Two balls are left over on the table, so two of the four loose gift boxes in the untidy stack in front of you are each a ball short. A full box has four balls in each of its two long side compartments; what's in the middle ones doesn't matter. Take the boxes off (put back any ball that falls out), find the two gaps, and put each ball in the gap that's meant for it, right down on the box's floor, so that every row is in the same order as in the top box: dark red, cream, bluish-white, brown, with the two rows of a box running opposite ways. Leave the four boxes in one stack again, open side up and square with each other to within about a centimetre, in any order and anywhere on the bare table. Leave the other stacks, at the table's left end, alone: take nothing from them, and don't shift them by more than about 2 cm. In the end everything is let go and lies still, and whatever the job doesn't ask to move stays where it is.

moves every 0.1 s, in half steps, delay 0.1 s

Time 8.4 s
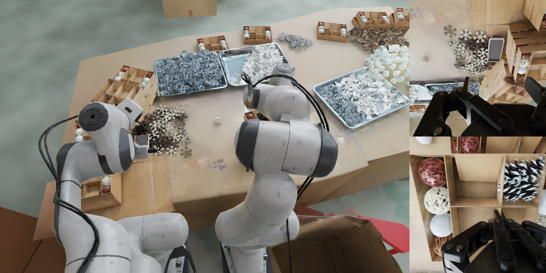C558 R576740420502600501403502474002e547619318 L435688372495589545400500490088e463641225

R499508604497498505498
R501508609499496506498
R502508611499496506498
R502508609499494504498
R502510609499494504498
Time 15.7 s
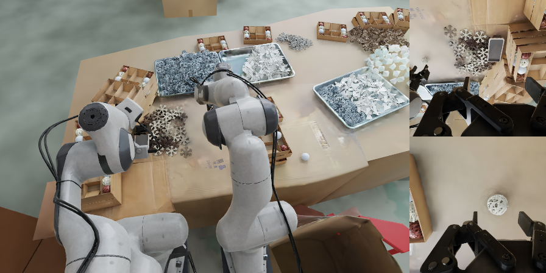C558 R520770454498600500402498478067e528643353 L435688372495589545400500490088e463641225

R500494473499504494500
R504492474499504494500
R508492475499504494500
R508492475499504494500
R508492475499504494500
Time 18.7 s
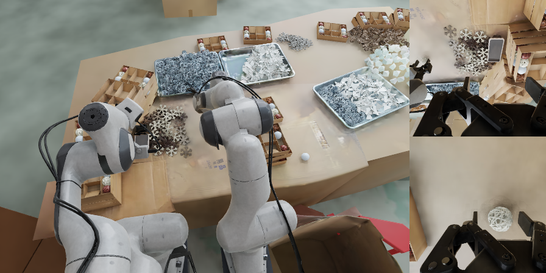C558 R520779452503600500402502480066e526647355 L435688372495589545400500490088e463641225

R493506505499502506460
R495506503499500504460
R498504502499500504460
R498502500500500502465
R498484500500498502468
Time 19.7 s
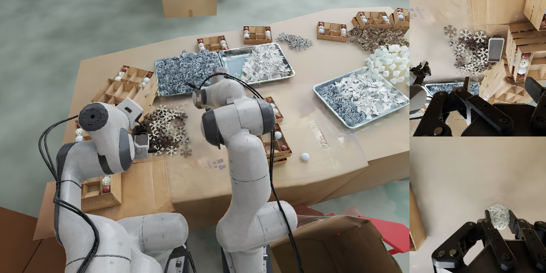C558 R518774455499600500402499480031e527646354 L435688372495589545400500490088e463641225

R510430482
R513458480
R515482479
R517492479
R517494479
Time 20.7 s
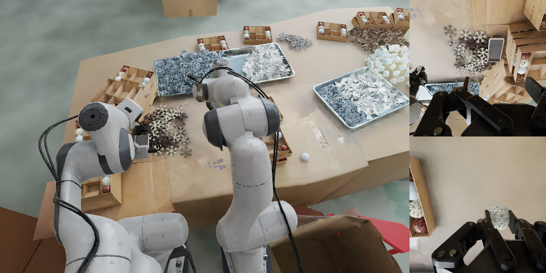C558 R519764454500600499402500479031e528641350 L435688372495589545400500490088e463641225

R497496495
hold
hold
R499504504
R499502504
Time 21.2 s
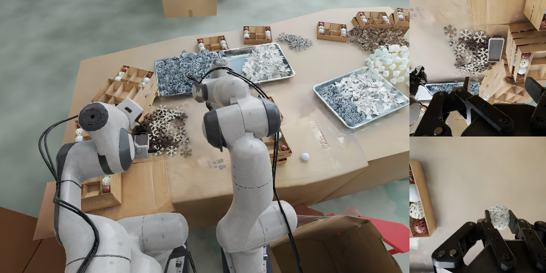C558 R519763452500600499402500479031e528639349 L435688372495589545400500490088e463641225

R499502506
R499502504
R499502504
R499502504
R499502504
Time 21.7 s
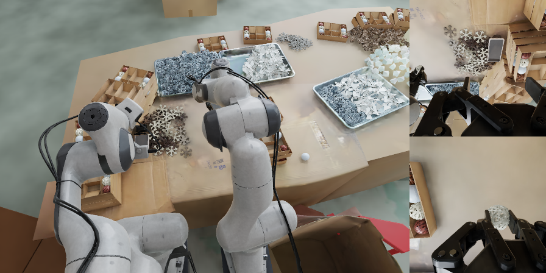C558 R519763452501600499402500480031e528638348 L435688372495589545400500490088e463641225

R513492497
R527480488
R556458467
R579436448
R596418429
R604408417
R599418413499496506490
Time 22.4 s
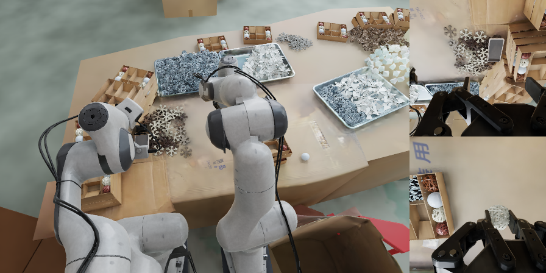C558 R532754447503600500402502483031e532633342 L435688372495589545400500490088e463641225

R590434417499494506490
R581448422499494504490
R552468442499492504490
R551478444499492504490
R555484445499492504490
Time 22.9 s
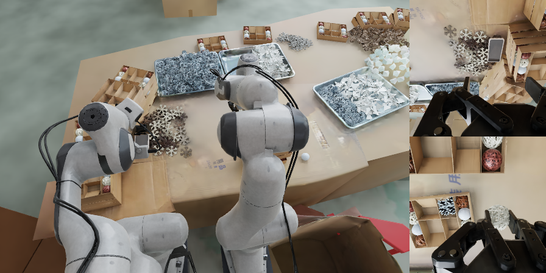C558 R547745437501600499401501483031e538625332 L435688372495589545400500490088e463641225

R571484440502494502490
R557486453502494502490
R560486452503494503490
R564488453503492503490
R573492449503492503490
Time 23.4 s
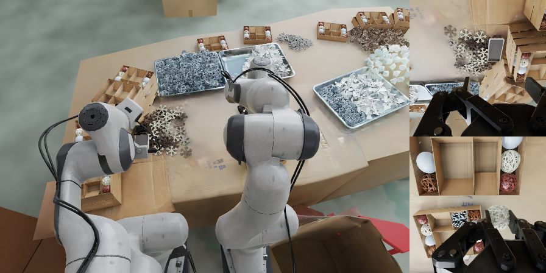C558 R557744429501600498401501483031e542622326 L435688372495589545400500490088e463641225

R558492462505494503490
R562492460506494501490
R564492459506494501490
R574492451506492501490
R557492464506494501490
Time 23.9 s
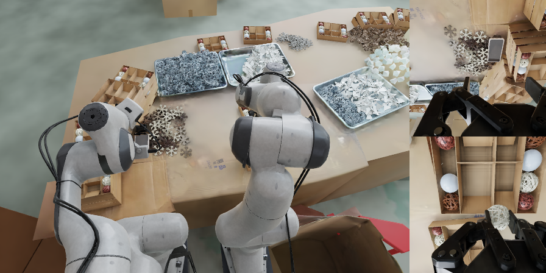C558 R569744421501600497401500483031e545620321 L435688372495589545400500490088e463641225

R562490460506494501490
R564490459506494501490
R576492453506492501490
R559492464506492501490
R557494465506494501490
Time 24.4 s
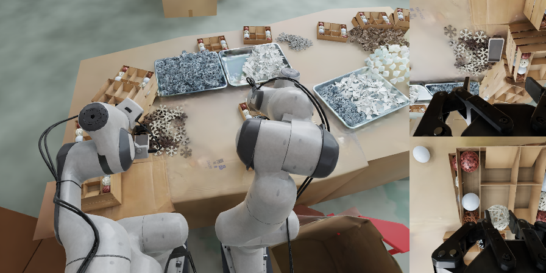C558 R582744413501600497401500483031e548619317 L435688372495589545400500490088e463641225

R552494470506494501490
R549496472506494501490
R548496476506492499490
R544496479506492499490
R532494487506494499490
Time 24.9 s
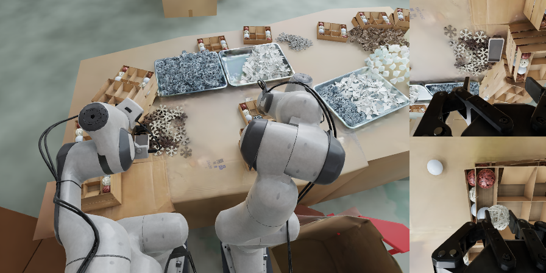C558 R590745407500600497401500483031e550618315 L435688372495589545400500490088e463641225

R522500493506494499490
R515504497506494499490
R513510499506494499490
R513512499506494501490
R516514500506494501490
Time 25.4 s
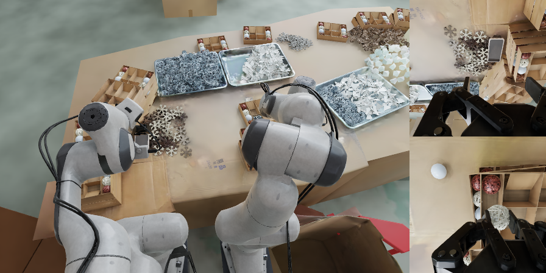C558 R593746405500600497401500483031e550618314 L435688372495589545400500490088e463641225

R518516502506494501490
R515512505506494501490
R513510507506496501490
R510504508506496501490
R510502510506496501490
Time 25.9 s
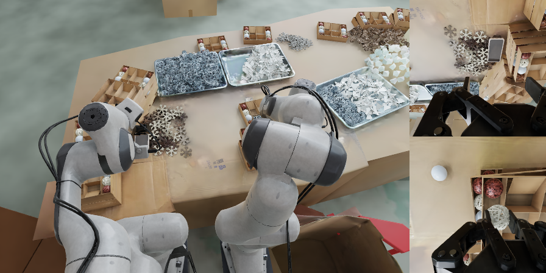C558 R593748403501600497402500482031e551618315 L435688372495589545400500490088e463641225

R510500510506496501490
R510500510506496501490
R508502508
R505502505
R499502504
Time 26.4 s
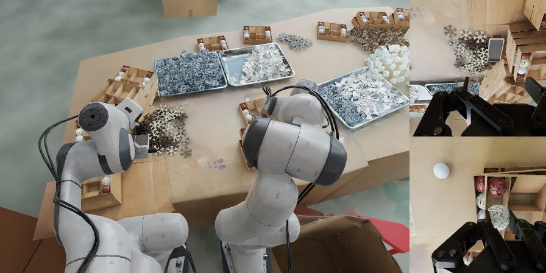C558 R595748404500600500402500480031e551618315 L435688372495589545400500490088e463641225

R497502503
R495500503
hold
hold
hold
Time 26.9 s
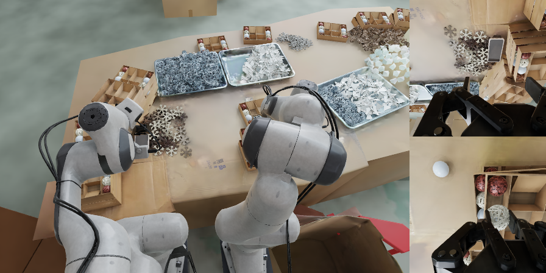C558 R595749405500600500402500480031e551619315 L435688372495589545400500490088e463641225

hold
R498510498500502500490
R497522495500504500490
R497530495
R497536495
R499528496
R498516498
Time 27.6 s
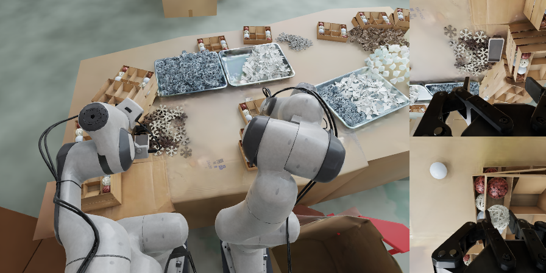C558 R594752404500600500402500481031e551619317 L435688372495589545400500490088e463641225

R498506498
R498500500
R498500500500500500523
R498502500500500500523
R498502500500500500523
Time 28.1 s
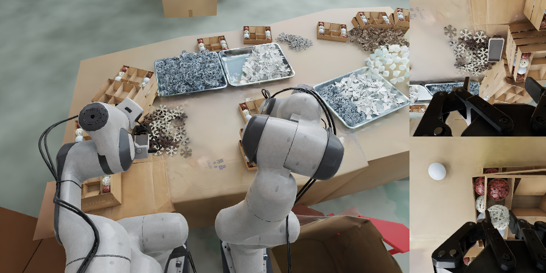C558 R594754404500600500402500482035e551620318 L435688372495589545400500490088e463641225

R500502500500500500516
R500480498500500500507
R500460498
R469440501500500500494
R440424503500500500494
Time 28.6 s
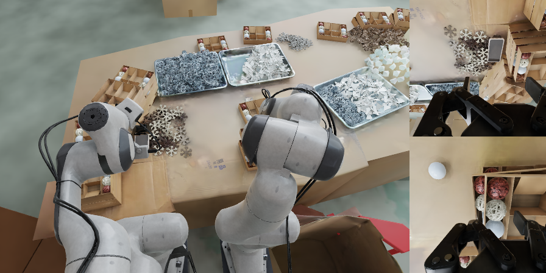C558 R594753404500600500402500481054e551619317 L435688372495589545400500490088e463641225

R417434504498502500486
R412452501496502499491
R421474495496502499493
R435488488494504499500
R450494485495504497500
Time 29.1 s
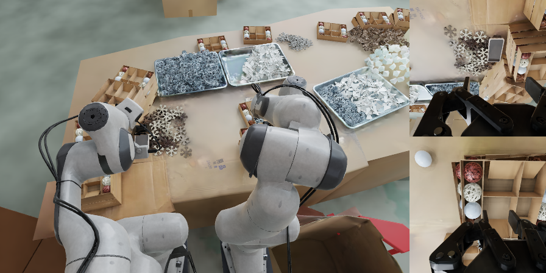C558 R581744408499600502402499480039e549617311 L435688372495589545400500490088e463641225

R469494485495504497500
R474492486495504497500
R476490487
R476490487
R474490486
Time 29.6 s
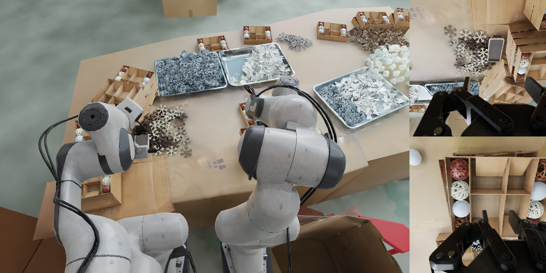C558 R576745408499600501402499481039e548617310 L435688372495589545400500490088e463641225

R474490486
R474490486
R479490485
R485490484
R491490486
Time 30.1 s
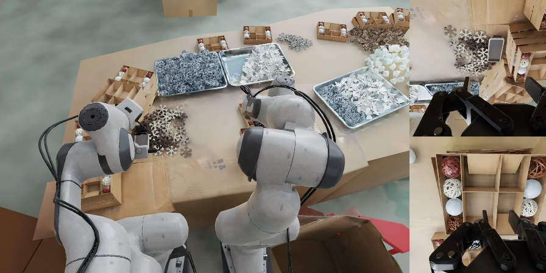C558 R572745408499600501402499481039e547617310 L435688372495589545400500490088e463641225

R495490485
R495490485
R495490487
R496492491
R499496494
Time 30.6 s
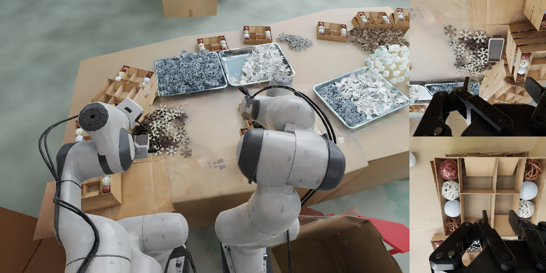C558 R571744407500600500402500482039e547617309 L435688372495589545400500490088e463641225

R503500497
R504502499
R504504501
hold
R499502504
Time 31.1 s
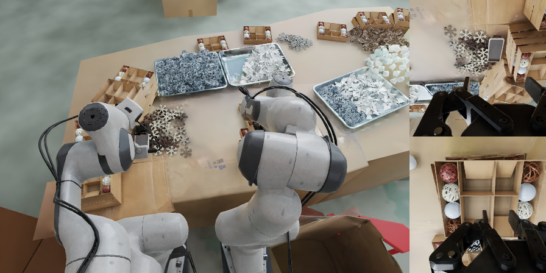C558 R571743406500600499402500482039e547616308 L435688372495589545400500490088e463641225

R499502504
R501502504
R502502502
R502502502
R502502502
R502516502
R502532502
R501552504
R501568506
R501572506
R499570506
R496562507
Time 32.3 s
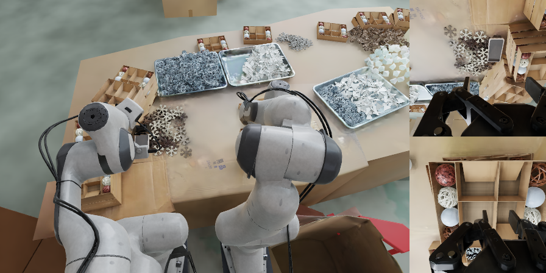C558 R572752406501600498401501483039e547618313 L435688372495589545400500490088e463641225

R496554509
R496536509505498503500
R494522509505496503500
R494510507503496503500
R492504507503498503500
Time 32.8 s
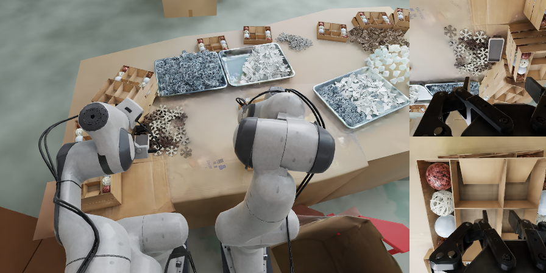C558 R572759406502600498401501483039e546620319 L435688372495589545400500490088e463641225

R492504507503498503460
R492504507503498503460
R495506505503498503462
R495506503502498502473
R498504500502500502483
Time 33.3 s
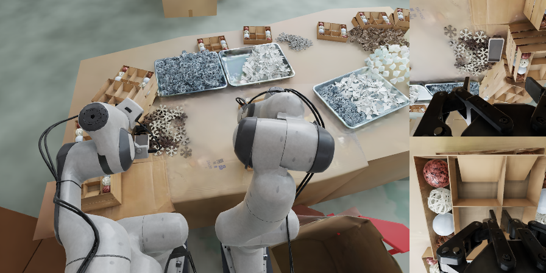C558 R571760407501600499402501482007e546620320 L435688372495589545400500490088e463641225

R500502500502500502493
R500486500
R500468498
R502452498
R502436498
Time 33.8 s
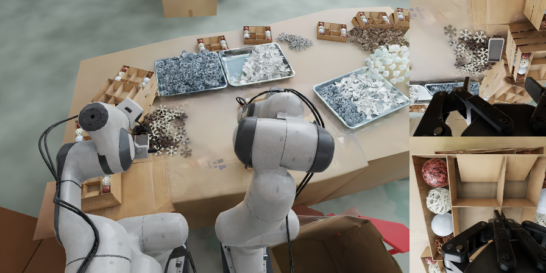C558 R571759407500600500402500482002e546619319 L435688372495589545400500490088e463641225

R503442495
R503452495
R508468493
R510478492
R510484492495500497498
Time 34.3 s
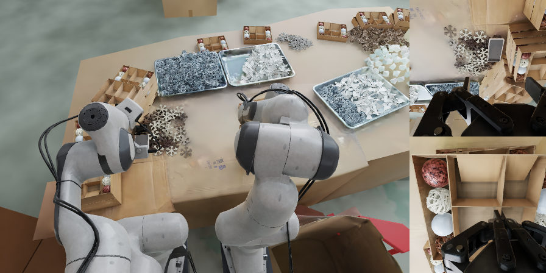C558 R570754408498600502402499482002e547618315 L435688372495589545400500490088e463641225

R510484492495500497498
R510484494
R508486500
R504490501
R502496502
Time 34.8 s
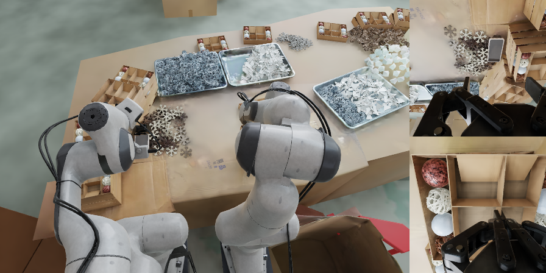C558 R571752406500600500402500481002e547618314 L435688372495589545400500490088e463641225

hold
hold
R498504502
R498504502
R498504502
R498504502
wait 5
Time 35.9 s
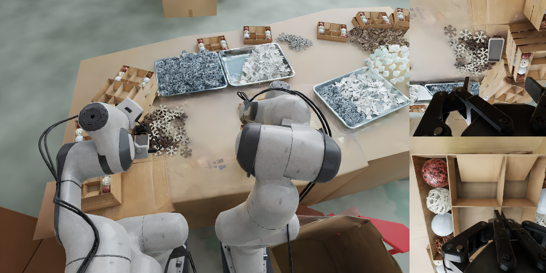C558 R571751406500600499402500482002e547618313 L435688372495589545400500490088e463641225

hold
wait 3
R503500521
R504500538
R508500565500498500498
R508502586500496500498
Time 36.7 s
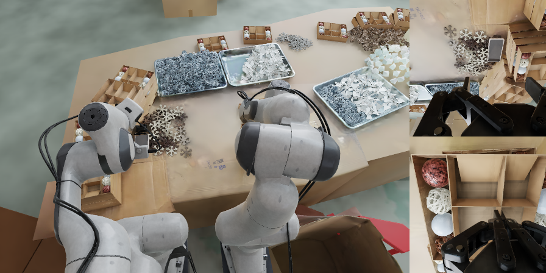C558 R572751409501600500402501482002e547618316 L435688372495589545400500490088e463641225

R506506585
R506508592497494503498
R508510594497494503498
R509508596497492503498
R510506601497492503498
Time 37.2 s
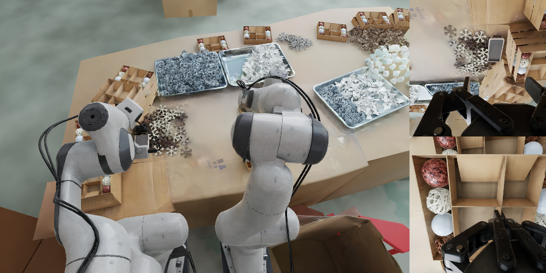C558 R573751424502600501402502481002e546623327 L435688372495589545400500490088e463641225

R512506603497490505498
R512506601499490506498
R512508603499490506498
R512508605499490506498
R510508603499492506498
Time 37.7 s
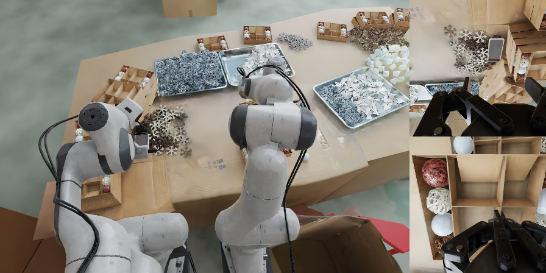C558 R575751442502600500402502478002e546630339 L435688372495589545400500490088e463641225

R510512605499490506498
R509518607499490506498
R510520603499488506498
R507540588499490506498
R505554571499492506498
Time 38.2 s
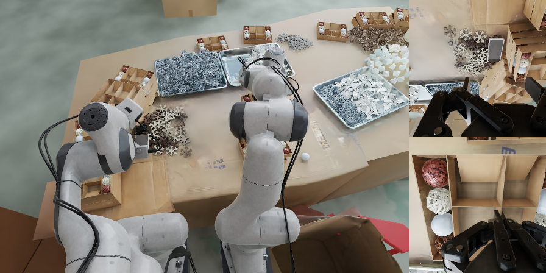C558 R577752458503600500403502476002e547640351 L435688372495589545400500490088e463641225

R502562554499494506498
R499554541499494506498
R498544528499494506498
R496534518501494506498
R495528511501494506498
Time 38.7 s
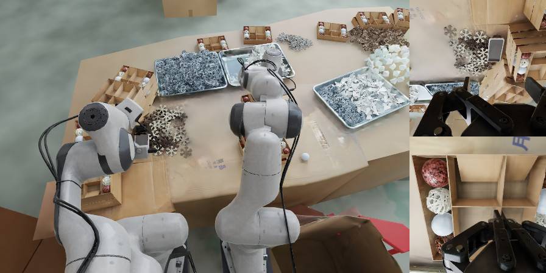C558 R578763466503600499403503475002e548651359 L435688372495589545400500490088e463641225

R494524507501494506498
R494518507503494507498
R494518507503494507498
R494518507503494505498
R496520509503494505498
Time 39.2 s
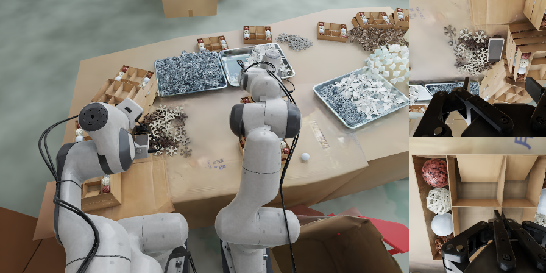C558 R578766466502600498403502475002e549653361 L435688372495589545400500490088e463641225

R496520509503494505498
R496516509505494505498
R496510509505494505498
R496504509505494505498
R494502507503494505498
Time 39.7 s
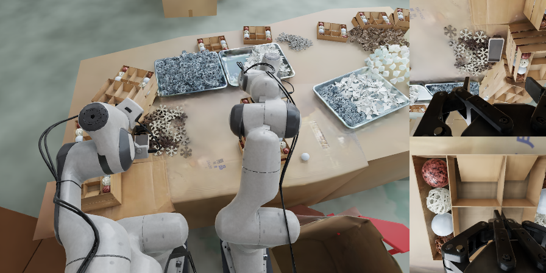C558 R578769466503600498403502475002e549654362 L435688372495589545400500490088e463641225

R494502507503494505498
R494502507503494505498
R497502505503496505498
R499502504
hold
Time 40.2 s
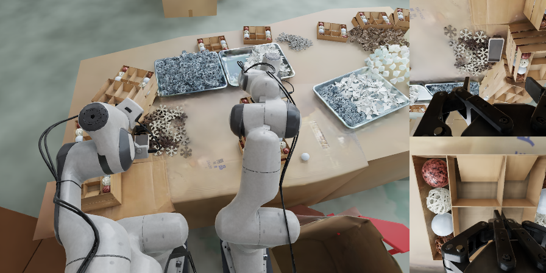C558 R578769467501600499404500473002e549655362 L435688372495589545400500490088e463641225

hold
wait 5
R500504500
R498506500
R498506500500500500534
R498506500500500500534
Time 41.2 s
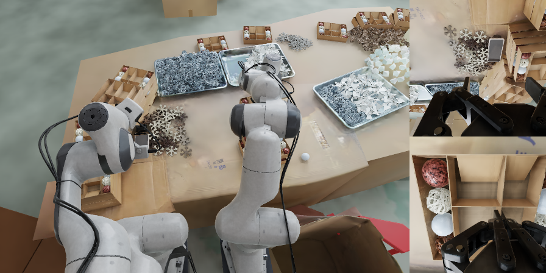C558 R578769467500600499404500472003e549655362 L435688372495589545400500490088e463641225

R498504500500500500532
R498504500500500500522
R500484498500500500512
R500464498
R500424490
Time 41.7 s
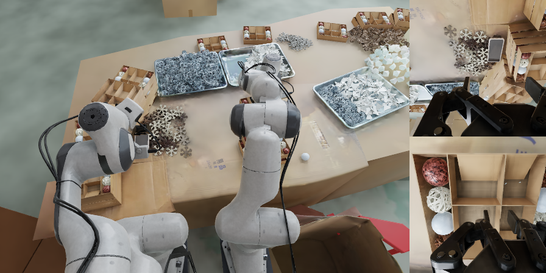C558 R577769468500600500404500472035e549654362 L435688372495589545400500490088e463641225

R503390476
R503398439
R508420408
R509452377494500499500
R509478359492500498500
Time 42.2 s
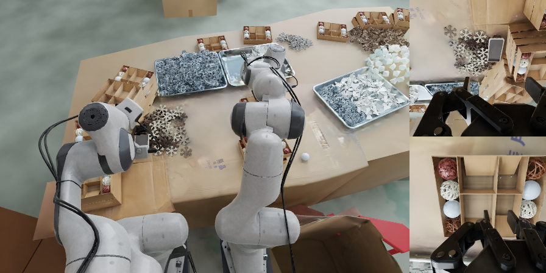C558 R578755467499600503404500473035e549647357 L435688372495589545400500490088e463641225

R508490354495498497500
R506492354495498497500
R502490382
R501488384
R502488382
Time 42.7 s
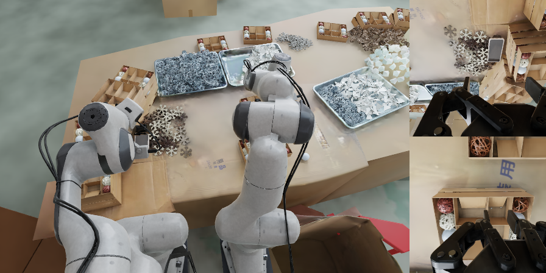C558 R579754449498600500404498473035e549636346 L435688372495589545400500490088e463641225

R504490372
R503490392
R504490390
R503490386
R505492376
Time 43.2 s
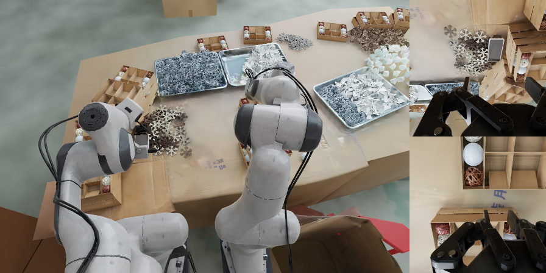C558 R580754434498600499404498473035e549629337 L435688372495589545400500490088e463641225

R503492396
R502492398
R501492404
R502494406
R503494413
